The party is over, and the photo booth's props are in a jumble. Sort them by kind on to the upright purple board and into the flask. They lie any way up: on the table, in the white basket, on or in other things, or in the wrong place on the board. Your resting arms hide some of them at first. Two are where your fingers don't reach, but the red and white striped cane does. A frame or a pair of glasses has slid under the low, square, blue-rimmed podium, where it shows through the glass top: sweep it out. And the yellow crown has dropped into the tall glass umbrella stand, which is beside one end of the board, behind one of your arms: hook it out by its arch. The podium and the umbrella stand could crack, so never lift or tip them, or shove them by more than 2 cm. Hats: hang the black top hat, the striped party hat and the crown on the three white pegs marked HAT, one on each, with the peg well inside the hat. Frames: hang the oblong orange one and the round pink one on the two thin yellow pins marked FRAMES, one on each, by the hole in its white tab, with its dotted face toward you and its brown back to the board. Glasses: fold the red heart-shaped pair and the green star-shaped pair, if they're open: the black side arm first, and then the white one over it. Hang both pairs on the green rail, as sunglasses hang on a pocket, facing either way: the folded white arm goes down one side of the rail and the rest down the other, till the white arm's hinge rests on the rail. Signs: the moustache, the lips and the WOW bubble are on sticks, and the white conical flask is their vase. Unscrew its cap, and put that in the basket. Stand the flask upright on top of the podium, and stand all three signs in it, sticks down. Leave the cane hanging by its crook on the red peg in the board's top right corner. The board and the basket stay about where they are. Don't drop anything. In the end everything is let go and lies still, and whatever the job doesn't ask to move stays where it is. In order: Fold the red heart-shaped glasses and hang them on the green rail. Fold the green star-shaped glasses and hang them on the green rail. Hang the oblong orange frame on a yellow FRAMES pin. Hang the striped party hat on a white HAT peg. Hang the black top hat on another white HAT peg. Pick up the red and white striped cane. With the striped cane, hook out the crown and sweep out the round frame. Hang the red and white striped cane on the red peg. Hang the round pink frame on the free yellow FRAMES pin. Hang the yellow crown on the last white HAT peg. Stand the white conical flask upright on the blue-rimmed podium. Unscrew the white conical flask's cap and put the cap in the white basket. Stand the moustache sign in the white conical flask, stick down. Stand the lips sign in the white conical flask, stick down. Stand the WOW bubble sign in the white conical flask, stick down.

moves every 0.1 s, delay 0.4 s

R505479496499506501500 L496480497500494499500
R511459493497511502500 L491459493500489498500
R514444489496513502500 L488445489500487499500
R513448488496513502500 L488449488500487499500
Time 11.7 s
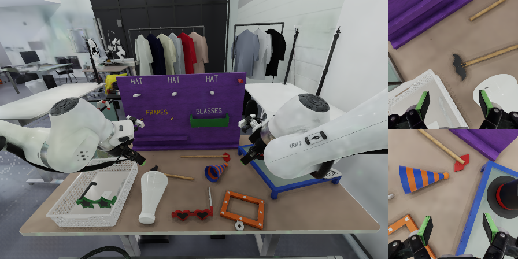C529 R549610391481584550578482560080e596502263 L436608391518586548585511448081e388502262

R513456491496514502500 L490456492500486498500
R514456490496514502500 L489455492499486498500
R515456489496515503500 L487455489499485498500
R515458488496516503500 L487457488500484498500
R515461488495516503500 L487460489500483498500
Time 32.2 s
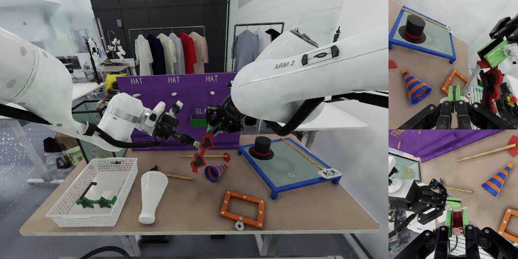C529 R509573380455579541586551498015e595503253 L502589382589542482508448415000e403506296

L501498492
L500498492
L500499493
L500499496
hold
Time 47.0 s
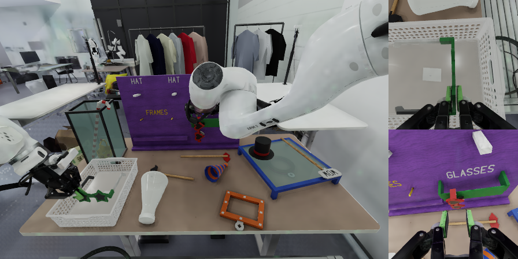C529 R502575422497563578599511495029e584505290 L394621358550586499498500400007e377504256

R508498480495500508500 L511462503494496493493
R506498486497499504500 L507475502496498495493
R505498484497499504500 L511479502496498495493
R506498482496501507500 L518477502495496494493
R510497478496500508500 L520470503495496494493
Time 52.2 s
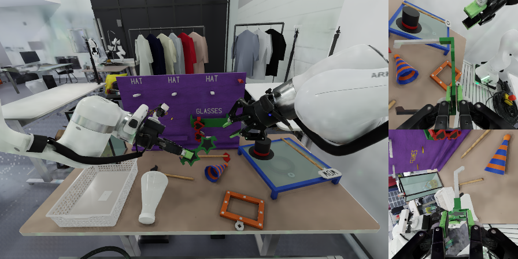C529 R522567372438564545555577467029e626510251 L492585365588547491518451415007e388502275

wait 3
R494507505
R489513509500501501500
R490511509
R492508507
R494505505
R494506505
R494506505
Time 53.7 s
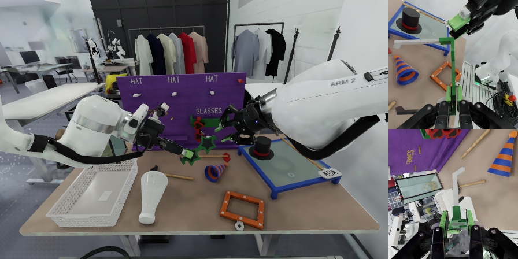C529 R516574377438564545554577466029e622506261 L493584365588547492518451415007e388502275

R496503503
R498501502
hold
hold
hold
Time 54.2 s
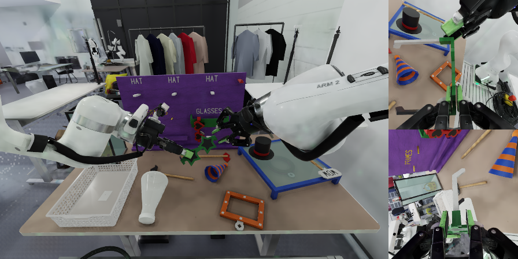C529 R513577378438564545554577466029e620505264 L493584365588547492518451415007e388502275

R500500499500500500470
R500500499500500500470
R500500499500500500473
R500500499500500500482
R500500499500500500484
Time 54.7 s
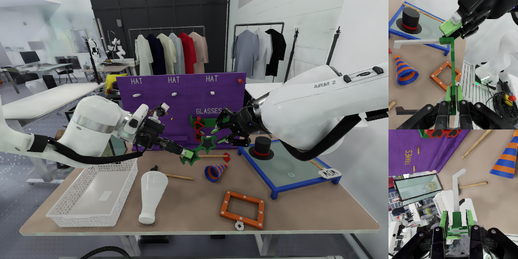C529 R513577379438564545554577466026e620505265 L493584365588547492518451415007e388502275

R500500499500500500484
R500500500500500500484
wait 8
L500500500499499499517
L500500500499499499517
L500500500500500500516
L500501498500501501508
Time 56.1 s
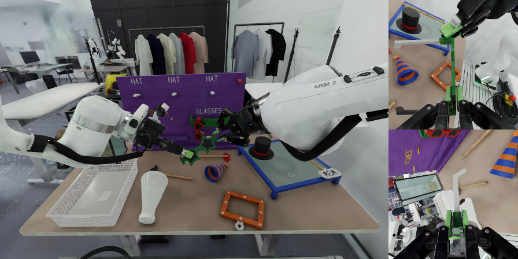C529 R513577379438564545554577466015e620505265 L493584365588547492518451415007e388502275

hold
hold
hold
hold
hold
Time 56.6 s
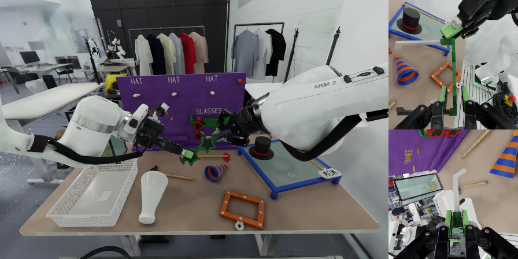C529 R513577378438564545554577466015e620505265 L493584365588547492518451415024e388502274

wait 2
L487495503
L474490505500501500500
L469500510496505503476
L475515514493509506476
L488519516494508505479
L489517517494507504489
L484518513494509506500
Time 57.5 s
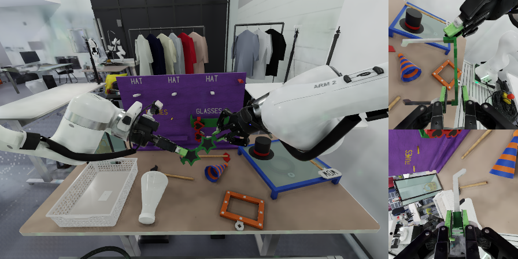C529 R513577379438564545554577466015e620505265 L484582366587547489517449416020e388502276

L483520516493509506500
L496522512495506504500
L505524502497504503500
L513516502
L519506511
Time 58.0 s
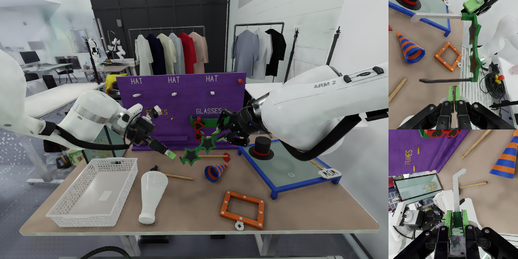C529 R513577379438564545554577466015e620505265 L475594374579554469510440421000e395504289

L527493515
L528490514
L528485510
L527483506
L526481499
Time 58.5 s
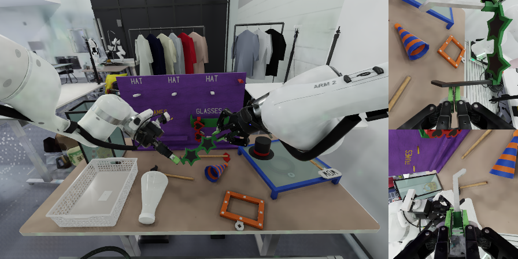C529 R513577379438564545554577466015e620505265 L483600377576555465509438422000e402507299

L525480495
L520481490
L517482487
L511486487
L508489488
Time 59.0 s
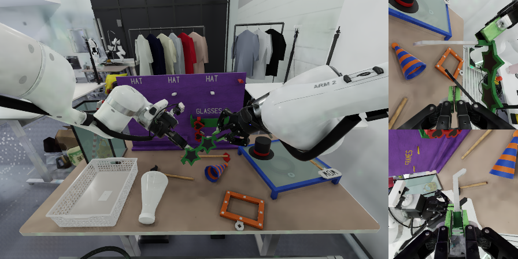C529 R513577379438564545554577467015e620505265 L496591379576555465508438422000e405508299

L504495494
L501499498
hold
hold
hold
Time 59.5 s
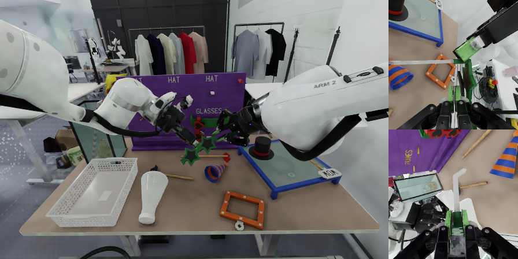C529 R513577379438564545554577467015e620505265 L502584373576555465509438422000e403506295

hold
L494495513
L487491525
L487492522
L504494518
L522493519
L523491523
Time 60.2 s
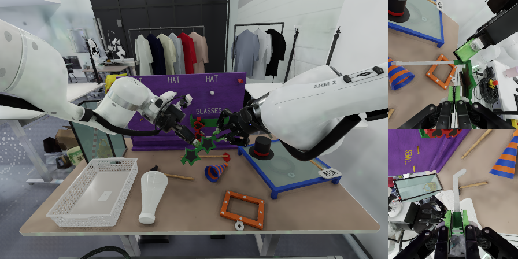C529 R513577379438564545554577466015e620505265 L499583378576555466509439422000e404507297

L521494523
L522493521
L525493521
L525503512
L522512504
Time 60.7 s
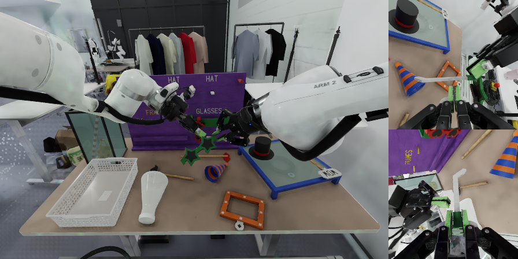C529 R513577379438564545554577466015e620505265 L505579388576555465509439422000e409511305

L507517498
L493518497
L478514492
L475511488
L477507482
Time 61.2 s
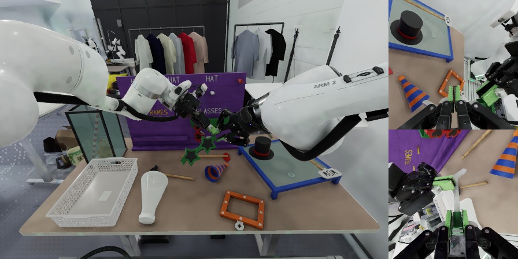C529 R513577379438564545554577466015e620505265 L516583393576555465509438422000e414515311

L480505481
L488503486
L492501488
L494500488
L493499486
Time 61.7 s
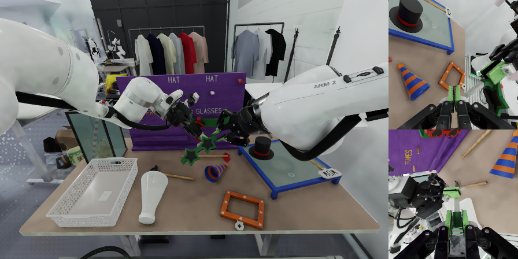C529 R513577379438564545554577466015e620505265 L505588387576555465509438422000e411512307

L494499488
L497500492
L498500493
L499498493
L498498492
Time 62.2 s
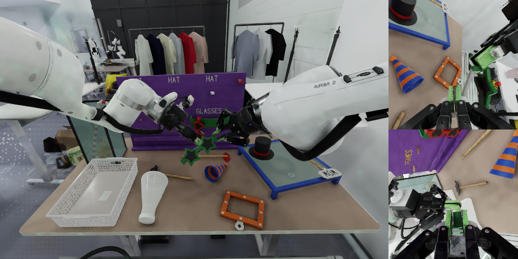C529 R513577379438564545554577466015e620505265 L502587381576555465509438422000e407509301

L498498492
L498499494
L499499497
hold
hold
